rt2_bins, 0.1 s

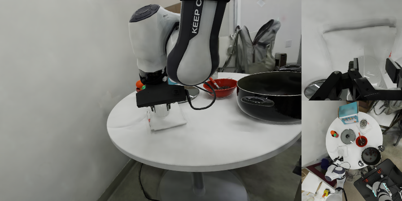R 601 170 90, 37 -24 -90, 62 78 5, 49. Camera 189 462 345, 78 -49 -39, -59 -78 -22

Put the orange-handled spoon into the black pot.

0 124 128 139 128 128 128 117
